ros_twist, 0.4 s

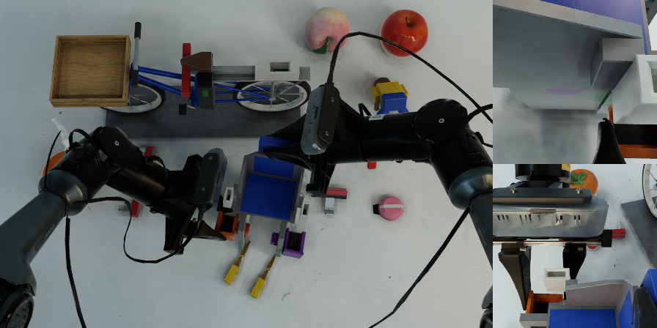R 398 -40 178, 11 85 -51, 98 -17 -7, 14. L 318 36 68, -18 -65 -74, -98 16 10, 38. Camera 96 -8 934, 34 1 -94, 2 -100 0

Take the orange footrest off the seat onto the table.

right_twist: {linear: {x: -0.001, y: 0.000, z: 0.000}, angular: {x: 0.00, y: 0.01, z: 0.00}}
right_gripper: {position: 0.000}
left_twist: {linear: {x: 0.004, y: 0.020, z: 0.001}, angular: {x: 0.00, y: 0.01, z: -0.02}}
left_gripper: {position: 0.031}
